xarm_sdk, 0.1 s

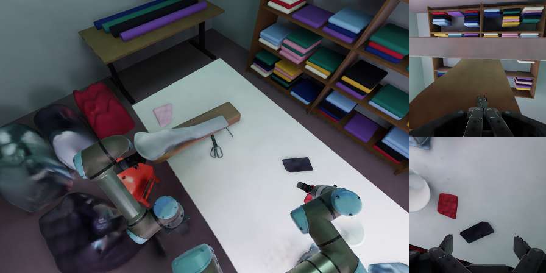R 581 -133 369, 38 19 -91, -46 89 0, 88. L 87 662 60, 98 -13 16, 14 99 0, 0. Camera 49 -59 1225, 30 44 -85, 82 -57 0
right.set_servo_cartesian([581.5, -132.9, 369.4, -179.9, 25.0, -152.9])
right.set_gripper_position(850)
left.set_servo_cartesian([86.8, 661.6, 60.4, 0.3, 80.8, -7.5])
left.set_gripper_position(2)

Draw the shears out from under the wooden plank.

right.set_servo_cartesian([631.9, -25.2, 322.3, -180.2, 23.7, -144.2])
left.set_servo_cartesian([86.7, 661.7, 63.6, 1.8, 80.8, -6.2])
left.set_gripper_position(0)
